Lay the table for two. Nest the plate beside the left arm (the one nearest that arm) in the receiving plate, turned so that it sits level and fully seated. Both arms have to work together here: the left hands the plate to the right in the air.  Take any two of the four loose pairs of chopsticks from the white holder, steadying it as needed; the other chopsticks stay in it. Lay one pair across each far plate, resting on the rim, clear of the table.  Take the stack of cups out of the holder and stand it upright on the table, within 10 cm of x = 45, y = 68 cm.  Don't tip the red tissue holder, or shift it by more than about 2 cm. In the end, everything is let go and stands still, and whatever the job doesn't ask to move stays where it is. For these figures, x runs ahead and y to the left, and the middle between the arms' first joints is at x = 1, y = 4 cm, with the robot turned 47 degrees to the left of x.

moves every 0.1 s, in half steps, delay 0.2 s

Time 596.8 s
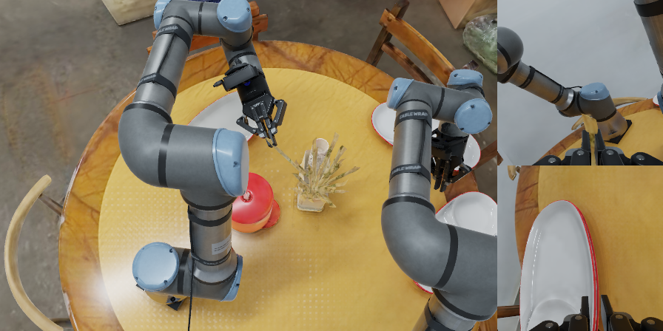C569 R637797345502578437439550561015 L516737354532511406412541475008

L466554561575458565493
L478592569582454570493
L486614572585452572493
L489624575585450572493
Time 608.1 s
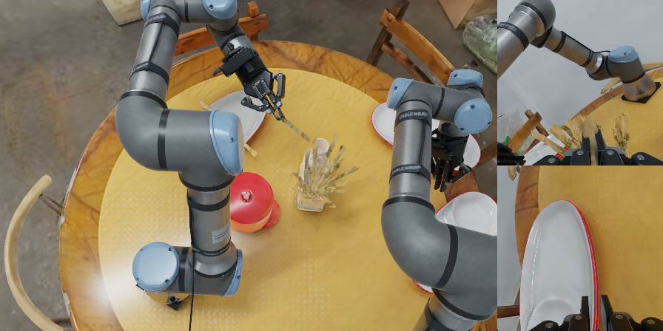C569 R637797345502578437439550561015 L526748380551523417422553467008

L663554633594518475492
L683564606592518476492
L697574572588518478492
L705578545584516477492
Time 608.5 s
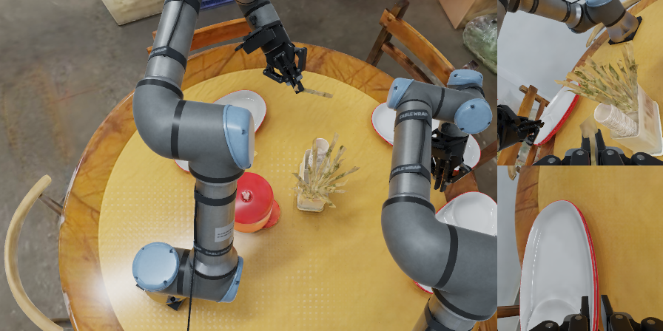C569 R637797345502578437439550561015 L542753399548549427426568496008

L708584524580516479492
L710586508575514478492
L704596498572514480492
L699606491570514481492
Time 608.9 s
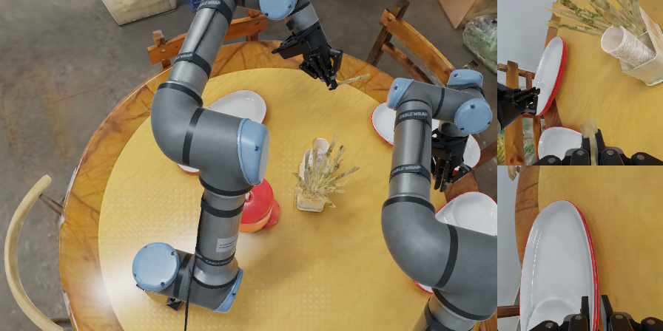C569 R637797345502578437439550561015 L567764405549567444433570526008

L681626479562512484492
L665642470558512483492
L635660465547510488492
L610668462539508489492
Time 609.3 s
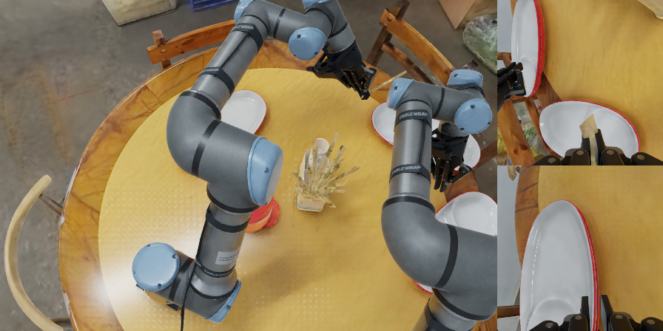C569 R637797345502578437439550561015 L590778404551577462440564549008

L576656469527504493492
L551642477517502495492
L528600484512502497492
L514566492506500498492
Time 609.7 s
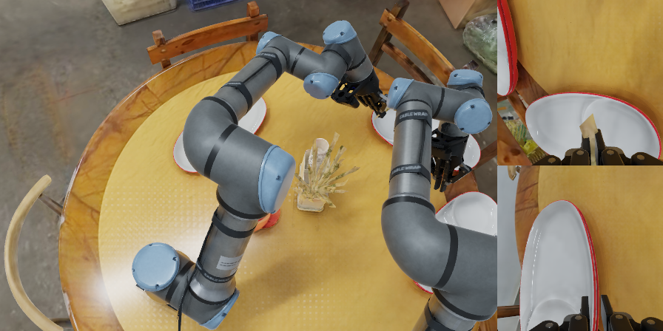C569 R637797345502578437439550561015 L603797400553580472444558560008

L507536495
L501518497
L499508498
hold
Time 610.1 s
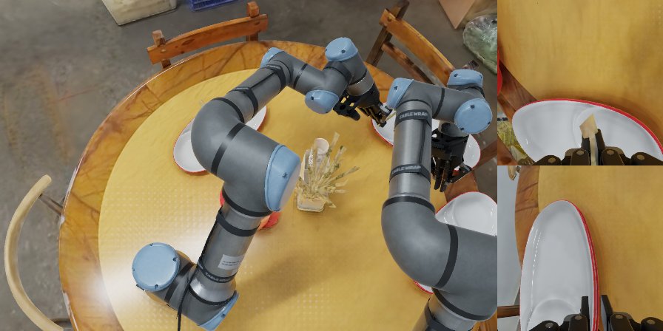C569 R637797345502578437439550561015 L605805399554580474445557561008

hold
hold
hold
hold
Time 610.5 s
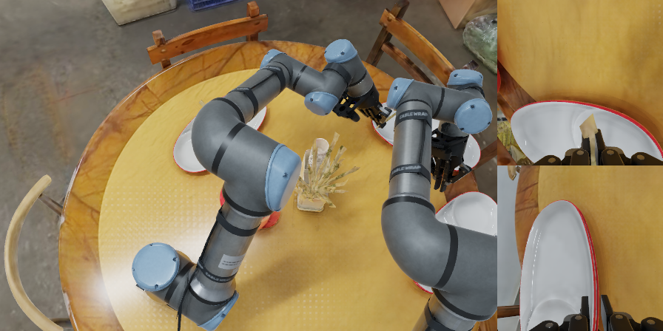C569 R637797345502578437439550561015 L605806399554580474445557561008

hold
L499520503
L497544503
L497556503
L497564503
L497558503
L499552503
L499536503
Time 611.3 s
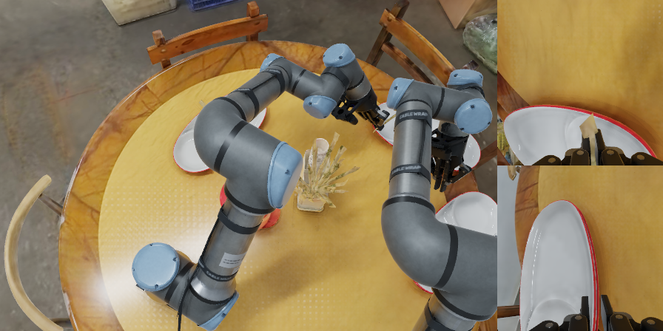C569 R637797345502578437439550561015 L605812399554580474445557561008

L498524501
L498514501500502500516
L500508500500502500516
L500506500500502500516
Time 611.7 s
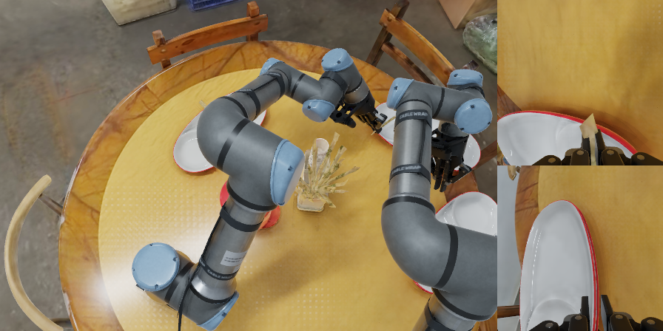C569 R637797345502578437439550561015 L605816399554580474445557561008

L500504500500500500516
L501502502500500500509
hold
hold
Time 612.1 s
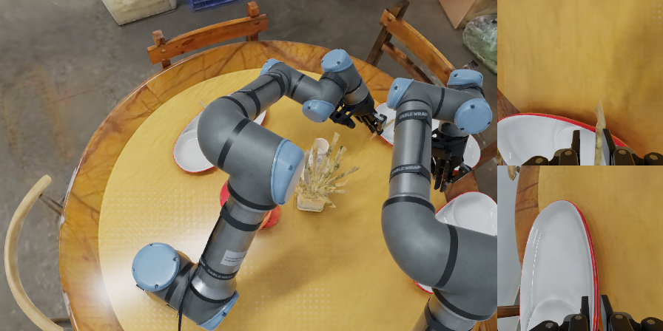C569 R637797345502578437439550561015 L604817399554580474445557561024

hold
hold
hold
L498468501
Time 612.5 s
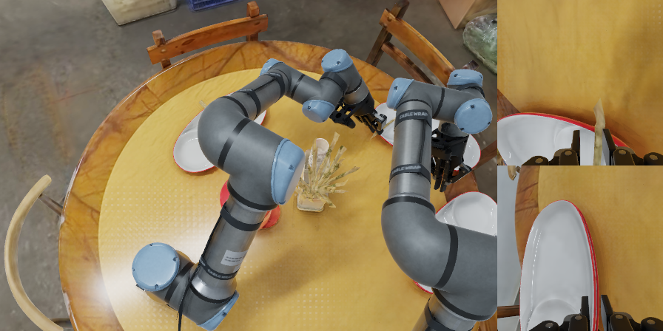C569 R637797345502578437439550561015 L605817399554580474445557561024

L497436499
L481388501493496509506
L464348502487494516506
L427332506474488532517
L393326506465482546517
L362332506453476560525
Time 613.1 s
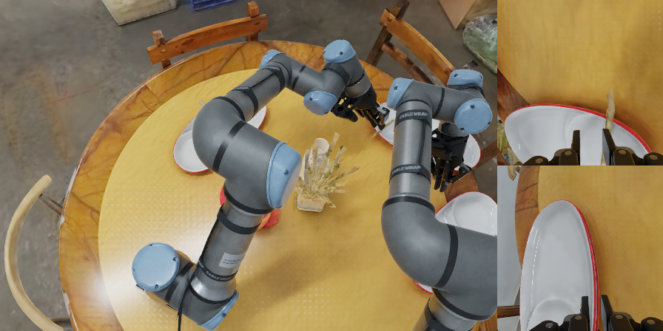C569 R637797345502578437439550561015 L601801400550582471440557557029

L339338507446474569523
L327352494438470577525
L321362484434468583522
L326390458431468586517
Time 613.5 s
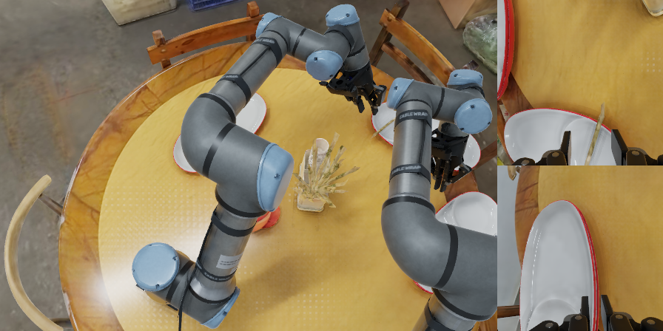C569 R637797345502578437439550561015 L586784401533585459423550541050

L335414437429466587513
L353450408432468583506
L368480387437470579500
L404510384451478561500
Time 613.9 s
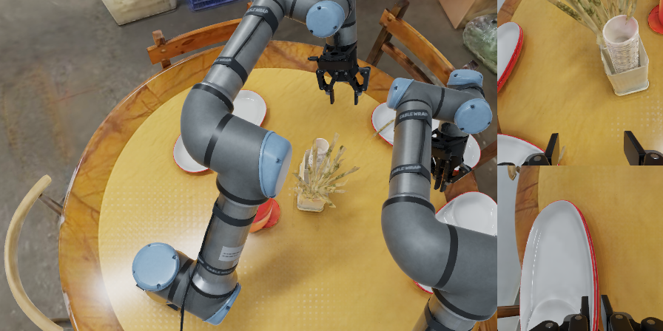C569 R637797345502578437439550561015 L563771395509576436404523514066

L434534389466486544500
L460532417480492525500
L479524444490496513500
L490514465496498506500
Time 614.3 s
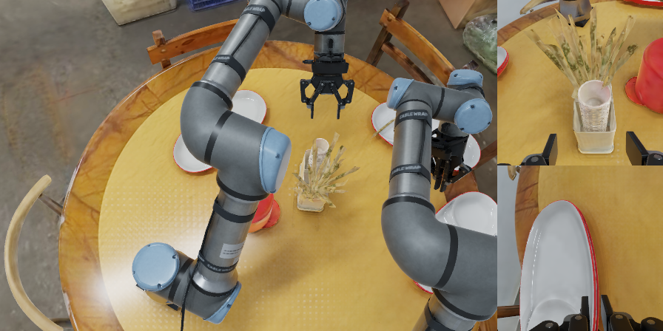C569 R637797345502578437439550561015 L554774383500566425400505505066

L496506480
L497502488
L500500494
L500500496
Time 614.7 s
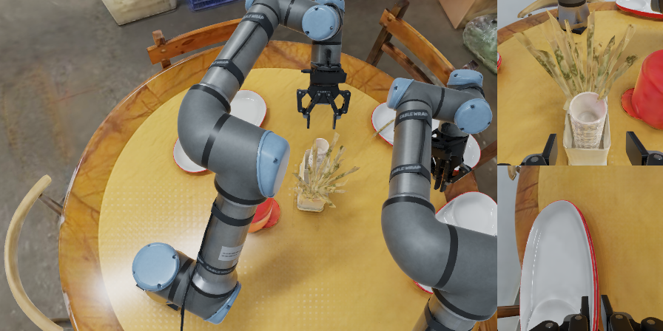C569 R637797345502578437439550561015 L553775380499564424400503503066

hold
hold
hold
hold
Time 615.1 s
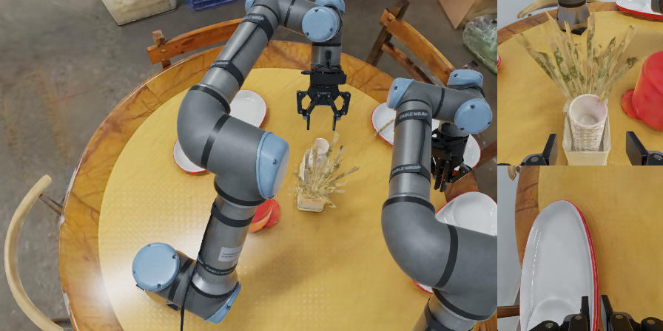C569 R637797345502578437439550561015 L553775379499564423400503504066

hold
L500518478
L499540455
L500552442
L499556434
L498550441
L499544449
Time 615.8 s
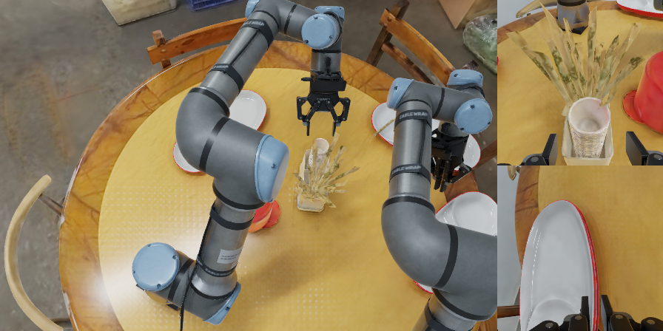C569 R637797345502578437439550561015 L553780374499564424400503504066

L498530464
L499520477
L499510487500500500460
L500506494500500500460
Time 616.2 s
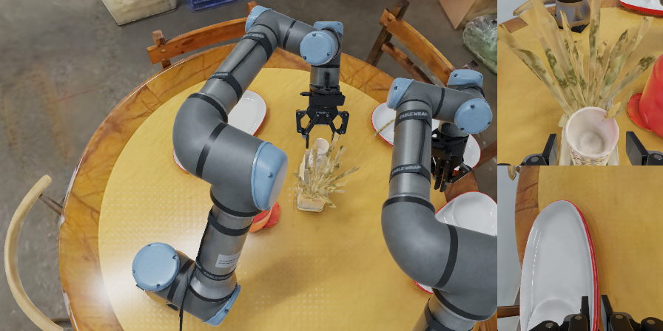C569 R637797345502578437439550561015 L553785368499564424400503504066

L499502498500500500460
hold
L500498500500500500460
L501498502500500500460
